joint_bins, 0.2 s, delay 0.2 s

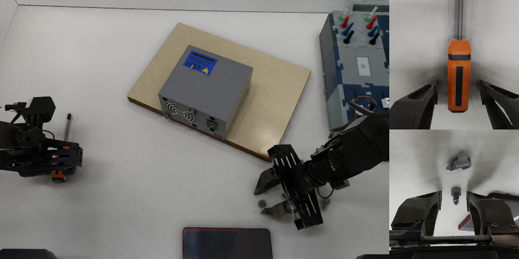R joints 17 18 57 69 32 28, 191 -117 23, -12 49 -86, -97 -25 -1, 32. L joints 4 13 56 0 14 2, 257 307 22, 13 0 -99, 1 -100 0, 49. Camera 22 -6 677, 44 4 -89, 2 -100 -4

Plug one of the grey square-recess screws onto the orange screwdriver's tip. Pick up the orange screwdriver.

128 128 128 130 128 127 115 128 128 128 128 128 128 179
